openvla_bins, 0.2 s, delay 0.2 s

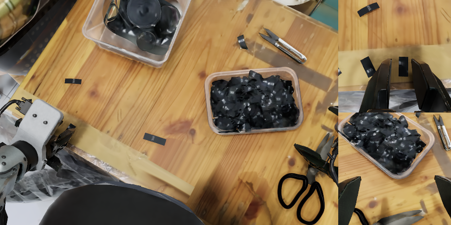R 244 28 640, -53 -38 76, 72 -68 16, 82. L -190 29 711, 36 -36 86, 83 54 -13, 22. Camera 723, 0 -22 -98

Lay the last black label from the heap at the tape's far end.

128 128 128 128 128 128 255 127 126 119 128 128 128 73
